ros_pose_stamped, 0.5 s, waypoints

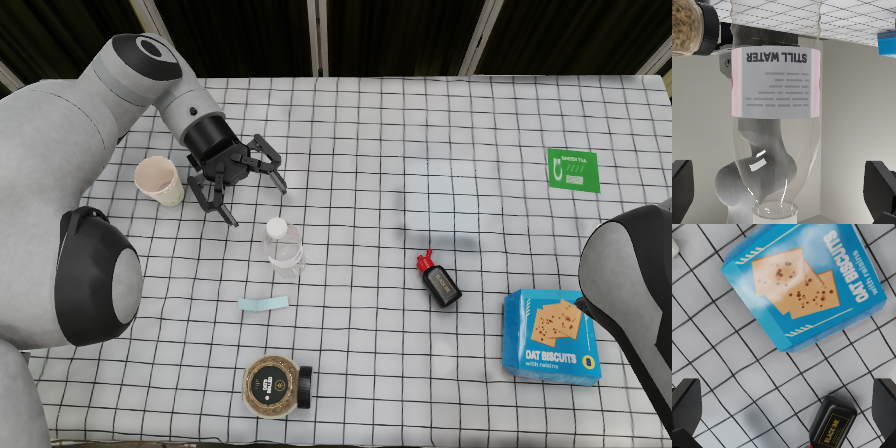R 410 -357 240, 1 2 -100, -84 54 1, 85. L 513 122 158, -74 -65 -16, 66 -75 0, 85. Camera 238 -23 862, 34 3 -94, 7 -100 0
right_pose: {position: {x: 0.4103, y: -0.3568, z: 0.2400}, orientation: {x: -0.482, y: 0.876, z: 0.008, w: 0.009}}
right_gripper: {position: 0.0850}
left_pose: {position: {x: 0.5131, y: 0.1219, z: 0.1580}, orientation: {x: 0.714, y: 0.269, z: -0.605, w: 0.227}}
left_gripper: {position: 0.0846}

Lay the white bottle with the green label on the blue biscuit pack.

right_pose: {position: {x: 0.4603, y: -0.4183, z: 0.2039}, orientation: {x: -0.344, y: 0.939, z: 0.001, w: 0.004}}
left_pose: {position: {x: 0.5155, y: 0.1283, z: 0.1695}, orientation: {x: 0.708, y: 0.264, z: -0.614, w: 0.228}}
left_gripper: {position: 0.0850}
